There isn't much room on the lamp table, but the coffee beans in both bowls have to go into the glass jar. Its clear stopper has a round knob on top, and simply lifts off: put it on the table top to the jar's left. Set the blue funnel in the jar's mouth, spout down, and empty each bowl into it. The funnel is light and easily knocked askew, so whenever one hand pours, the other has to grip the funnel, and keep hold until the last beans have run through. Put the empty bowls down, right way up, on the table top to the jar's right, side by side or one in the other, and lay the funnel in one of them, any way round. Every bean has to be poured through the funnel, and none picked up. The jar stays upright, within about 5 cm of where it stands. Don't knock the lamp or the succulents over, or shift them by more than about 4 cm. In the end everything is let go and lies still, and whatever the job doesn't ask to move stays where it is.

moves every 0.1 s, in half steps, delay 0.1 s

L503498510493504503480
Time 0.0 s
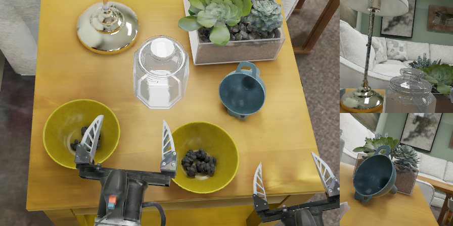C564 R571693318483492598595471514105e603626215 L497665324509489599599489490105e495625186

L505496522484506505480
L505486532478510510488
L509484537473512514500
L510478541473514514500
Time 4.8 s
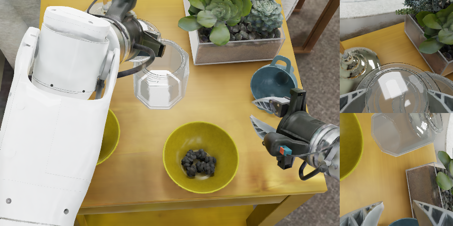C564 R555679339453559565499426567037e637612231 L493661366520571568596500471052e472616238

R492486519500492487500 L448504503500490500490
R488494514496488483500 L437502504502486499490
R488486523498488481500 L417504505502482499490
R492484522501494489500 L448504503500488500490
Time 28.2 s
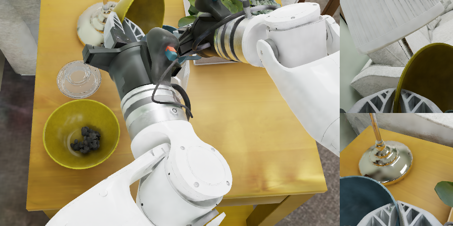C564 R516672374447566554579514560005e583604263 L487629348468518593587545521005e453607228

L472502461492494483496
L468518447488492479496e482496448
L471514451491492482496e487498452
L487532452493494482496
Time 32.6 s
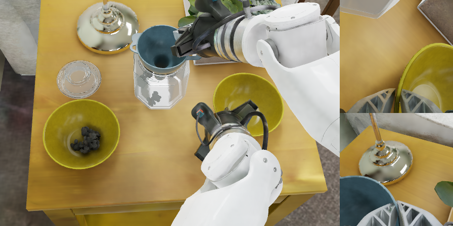C564 R516672374447566554579514560005e583604263 L542700344504574567565447555005e501627226

L505510509
L504508505
L501504502
hold
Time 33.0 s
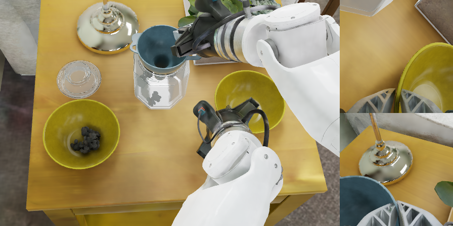C564 R516672374447566554579514560005e583604263 L543701345505574567564446555005e502627228

L499504498
L499504498
L499504498
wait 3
L499502498500498500526
L499502498500498500526
L500498500500500500519
L501496502
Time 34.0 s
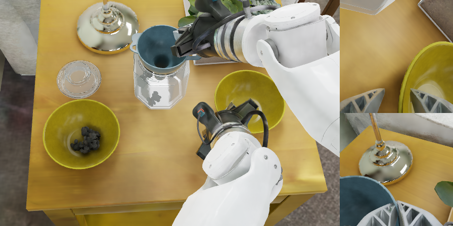C564 R516672374447566554579514560005e583604263 L543702345504574567564447555029e502627228

L501496502
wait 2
L498480484
L497462467
L478454456500502500511
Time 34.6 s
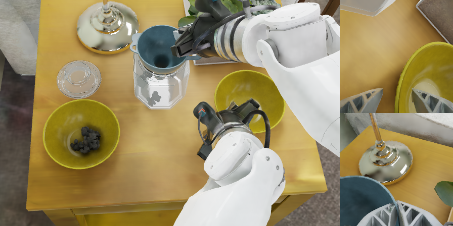C564 R516672374447566554579514560005e583604263 L543698342504574567564447556029e499627224

L456456451500502500511
L436468462500500503506
L430482474
L430486479498502501500
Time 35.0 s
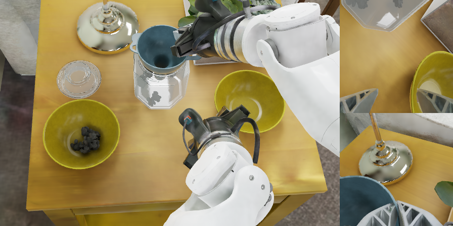C564 R516672374447566554579514560005e583604263 L532690335504574567565447555039e492628216

L453492486
L450492486
L444490481500502503500
L424488482
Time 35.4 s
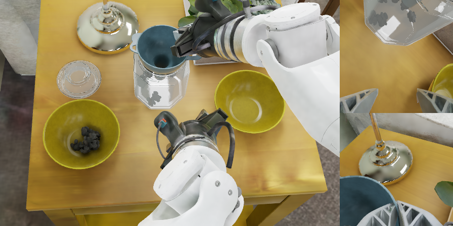C564 R516672374447566554579514560005e583604263 L521688332504575566566448555039e484627212

L454492488
L453494486
L444492481500504500500
L420492480
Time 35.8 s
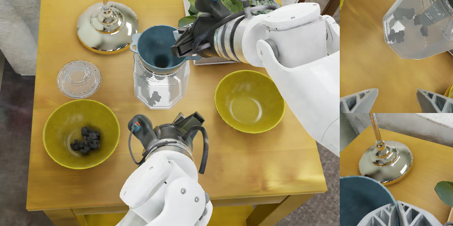C564 R516672374447566554579514560005e583604263 L511686329505575566567448554039e478625207

L449496487e483492478
L453498486498500504500e485492478
L445496483
L425494480500502503500
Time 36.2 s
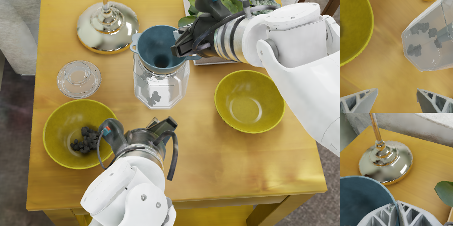C564 R516672374447566554579514560005e583604263 L500685326504575566567449554039e472622202

L450498486
L452502485
L444502481
L421502478498502504500
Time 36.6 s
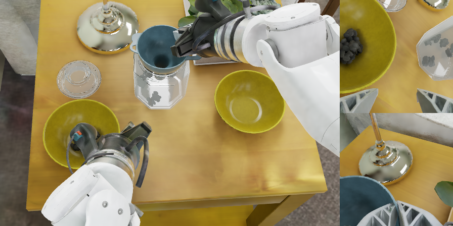C564 R516672374447566554579514560005e583604263 L489685323504575566568450553039e466619198

L452502485
L453504486
L442506482
L420508477498500504500
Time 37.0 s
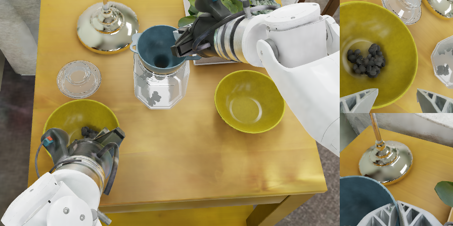C564 R516672374447566554579514560005e583604263 L478685320505575566569450552039e460615195

L449506484
L455508485
L453506483500502500500
L442508482
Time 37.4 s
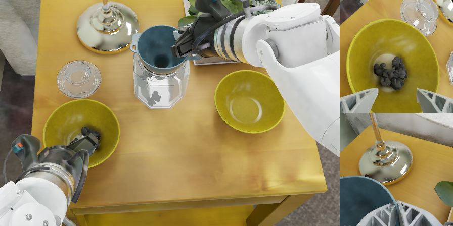C564 R516672374447566554579514560005e583604263 L468686317504575565570451552039e456611192

L455508485498502501500
L468506489
L474504490
L479504493
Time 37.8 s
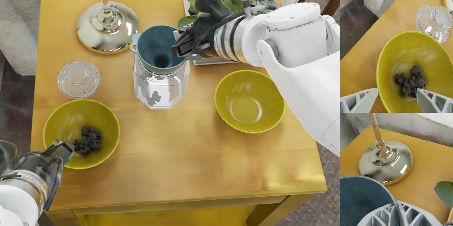C564 R516672374447566554579514560005e583604263 L461687315504576565571452551039e453608191

L479504493498500501500
L482504494
L485502494
L485502494
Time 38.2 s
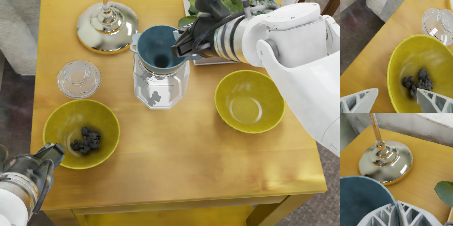C564 R516672374447566554579514560005e583604263 L458687314504576565571452552039e452607190

L483502495
L489502496
L495502497
hold
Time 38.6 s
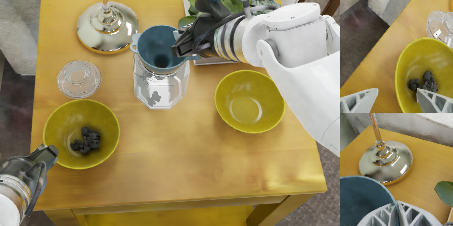C564 R516672374447566554579514560005e583604263 L456688313504576565571452552039e452606191

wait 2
L499516511500502503500
L500532523
L504536530
L505536535
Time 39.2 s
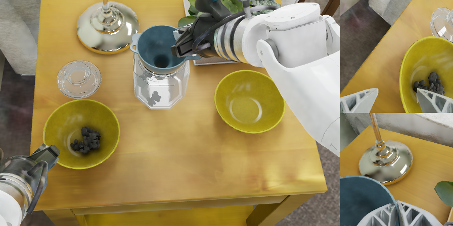C564 R516672374447566554579514560005e583604263 L455693316503577564572454551039e453608194

L503534533
L505532532
L504528530
L505528529
